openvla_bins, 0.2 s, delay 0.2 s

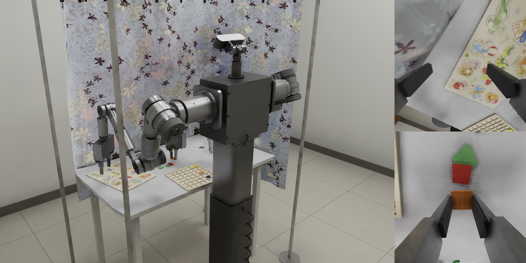R -137 148 2012, 0 94 34, -86 -17 48, 23. L -460 183 1738, -3 94 35, 16 -34 93, 80. Camera 868, 0 -94 -34

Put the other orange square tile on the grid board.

132 129 123 129 133 131 40 128 128 128 128 128 128 255
